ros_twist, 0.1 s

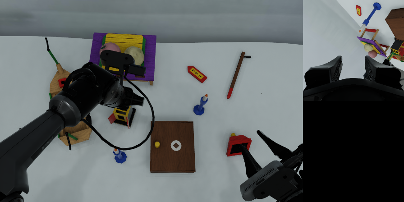R 291 -192 239, 84 39 -39, -55 62 -56, 41. L 413 115 145, 25 -5 -97, 19 98 0, 27. Camera 163 18 791, 36 2 -93, 6 -100 0

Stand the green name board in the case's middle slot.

right_twist: {linear: {x: 0.000, y: 0.000, z: 0.000}, angular: {x: 0.00, y: 0.00, z: 0.00}}
right_gripper: {position: 0.042}
left_twist: {linear: {x: -0.001, y: -0.001, z: -0.008}, angular: {x: 0.00, y: 0.00, z: -0.03}}
left_gripper: {position: 0.000}
